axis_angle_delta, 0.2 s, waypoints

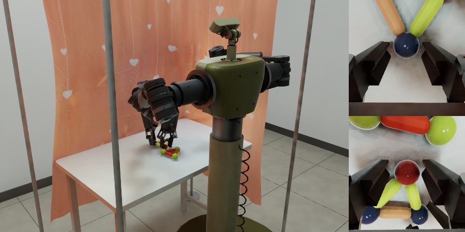R 416 31 31, 3 17 -98, 11 98 18, 42. L 512 52 32, -4 -19 -98, -65 75 -12, 41. Camera -988 1149 863, 72 -60 -34, -64 -77 0

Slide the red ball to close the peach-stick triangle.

right position: -0.2 0.1 0.0; rotation: -0.05 0.75 -0.66 0.2; gripper: 4.4
left position: 0.0 0.2 1.3; rotation: 0.63 -0.77 -0.06 0.1; gripper: 4.3
